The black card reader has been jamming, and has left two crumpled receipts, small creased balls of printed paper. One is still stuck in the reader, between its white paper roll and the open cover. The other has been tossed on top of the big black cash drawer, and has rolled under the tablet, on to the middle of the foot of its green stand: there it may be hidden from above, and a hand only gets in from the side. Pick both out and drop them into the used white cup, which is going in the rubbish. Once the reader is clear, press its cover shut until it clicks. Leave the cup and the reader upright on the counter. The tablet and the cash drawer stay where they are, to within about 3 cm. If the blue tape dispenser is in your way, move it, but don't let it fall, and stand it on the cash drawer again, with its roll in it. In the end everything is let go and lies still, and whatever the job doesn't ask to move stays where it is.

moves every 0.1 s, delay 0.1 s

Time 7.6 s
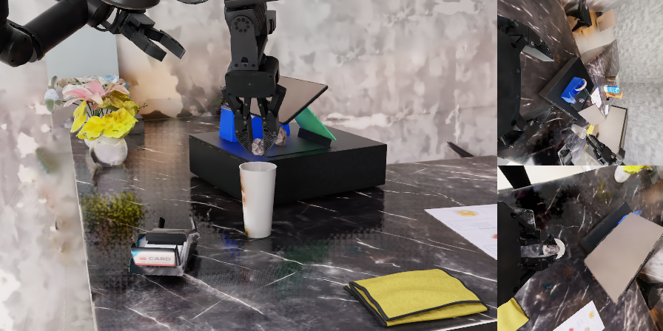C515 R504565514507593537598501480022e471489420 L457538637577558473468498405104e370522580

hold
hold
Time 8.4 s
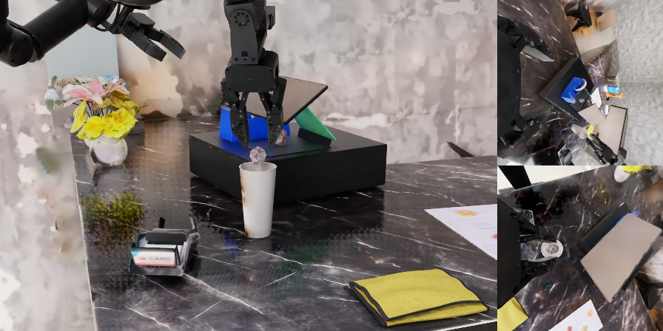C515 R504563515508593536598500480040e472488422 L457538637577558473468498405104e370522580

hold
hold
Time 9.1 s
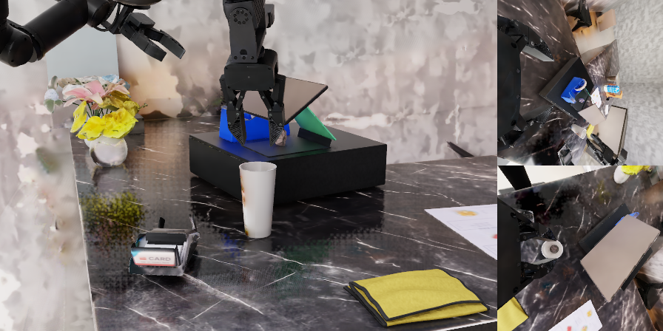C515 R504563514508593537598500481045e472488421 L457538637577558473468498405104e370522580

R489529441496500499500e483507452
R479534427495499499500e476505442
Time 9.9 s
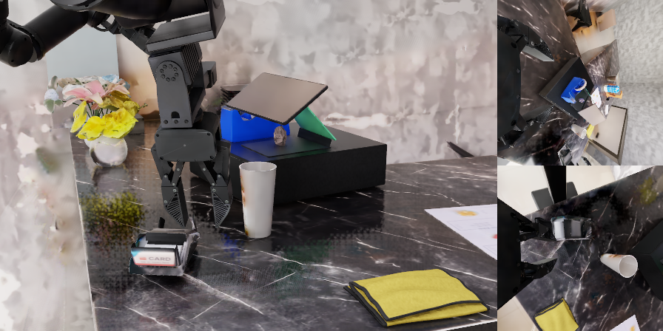C515 R480581460507597524599496487045e449485378 L457538637577558473468498405104e370522580

R455502463497497504500e474480475
R471500477498499503500e484487485
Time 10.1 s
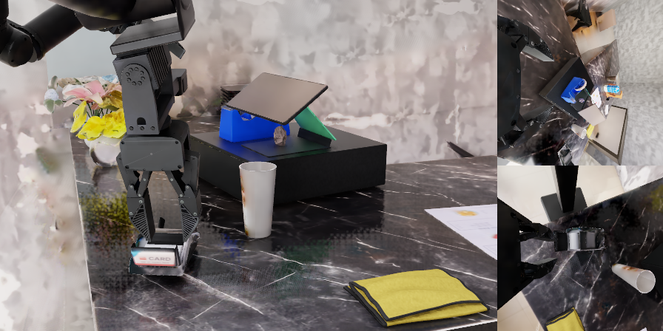C515 R470582451504598522599498489045e443481372 L457538637577558473468498405104e370522580

R488500490e493495494
R498500497
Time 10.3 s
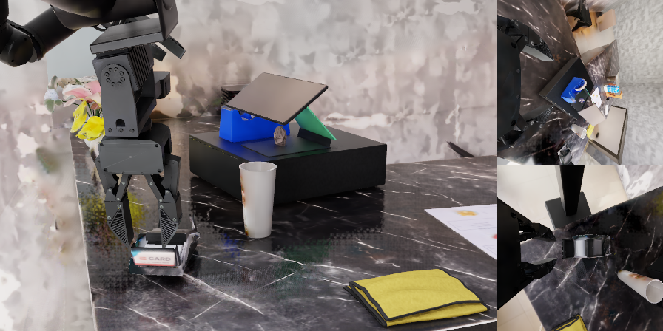C515 R465582447502598521599500490045e441478369 L457538637577558473468498405104e370522580

hold
hold
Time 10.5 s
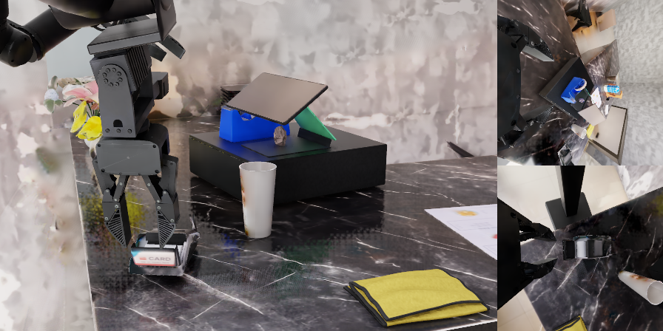C515 R464582447502598521600500490045e440478369 L457538637577558473468498405104e370522580

hold
R501512500500500499460
R501523502500501499460
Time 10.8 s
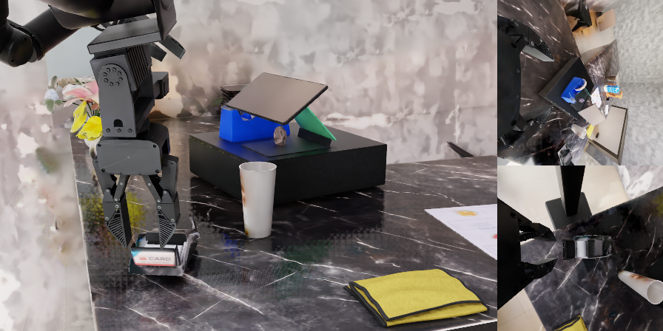C515 R465582447503598521599499490041e440479369 L457538637577558473468498405104e370522580

R496523508499501501464
R497515513499500501483
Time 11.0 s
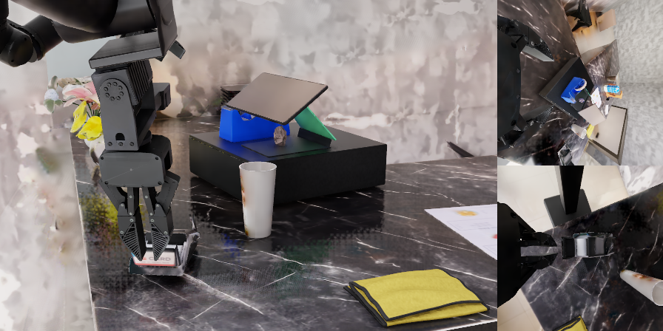C515 R466586447504598521599499489017e440480370 L457538637577558473468498405104e370522580

R499505518
R501499519
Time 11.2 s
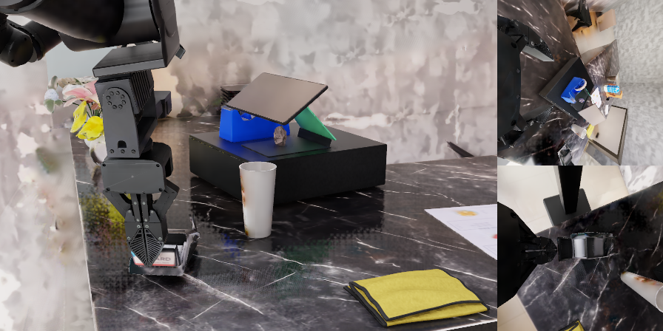C515 R465589450503598520599499489000e442484373 L457538637577558473468498405104e370522580

R503494520
R504492519
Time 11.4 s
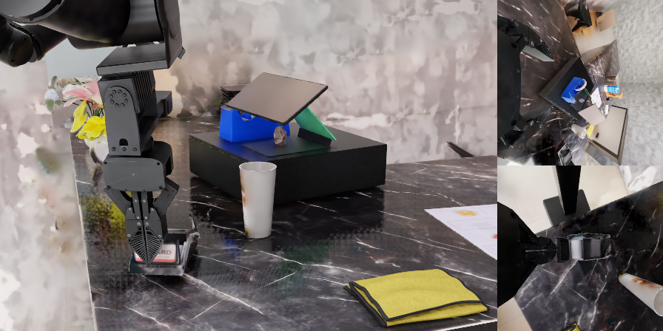C515 R465589453502598519599500489000e444487375 L457538637577558473468498405104e370522580

R504492518
R504491519
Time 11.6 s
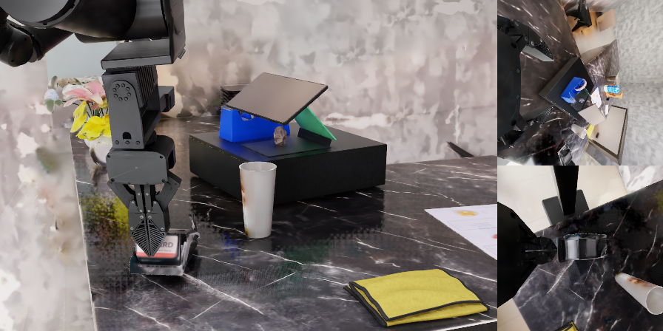C515 R465588457502598519599500489000e446488377 L457538637577558473468498405104e370522580

R503489517
R503487515
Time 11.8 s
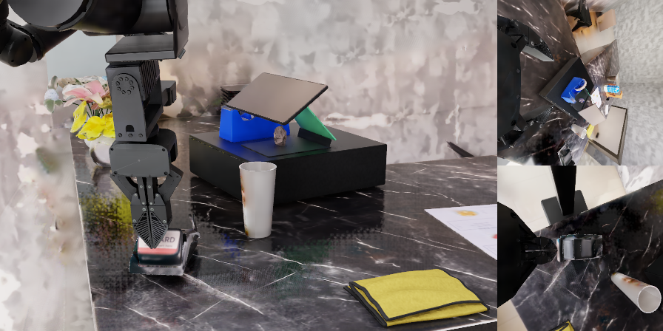C515 R466586460502598519599500489000e447490379 L457538637577558473468498405104e370522580

R504490517
R504495520e513504515
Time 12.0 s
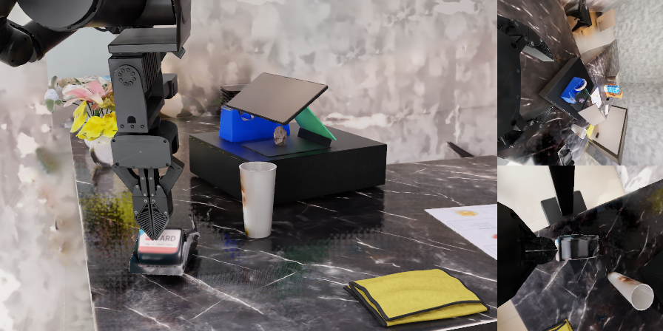C515 R466584462503598519599500489000e449491381 L457538637577558473468498405104e370522580

R503502518e512502513
R503507513
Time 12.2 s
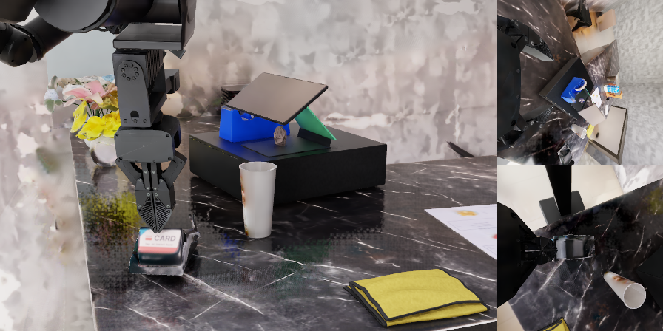C515 R466583466503598520599499489000e451492384 L457538637577558473468498405104e370522580

R501509509
R500509508
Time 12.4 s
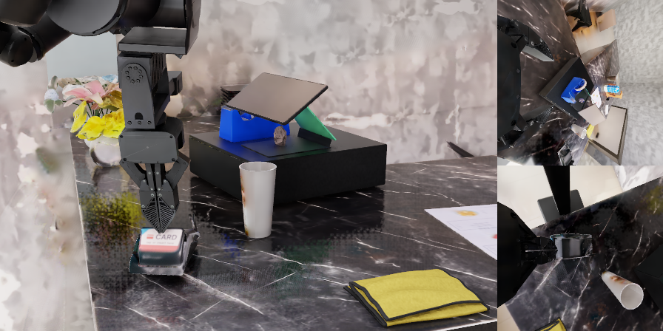C515 R467584469503598520599499489000e452493386 L457538637577558473468498405104e370522580

R499511505
R498512501e505498504
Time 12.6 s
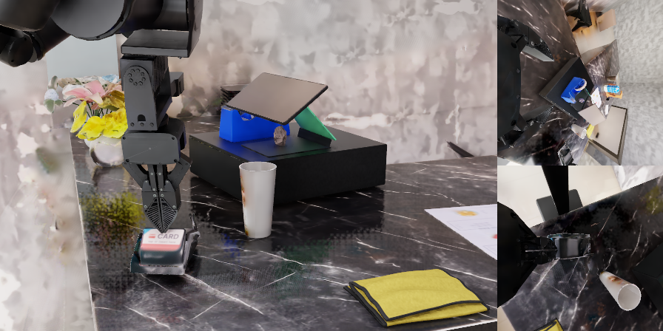C515 R468585471503598521599499489000e453494388 L457538637577558473468498405104e370522580

R497510498e505495501
R501505499
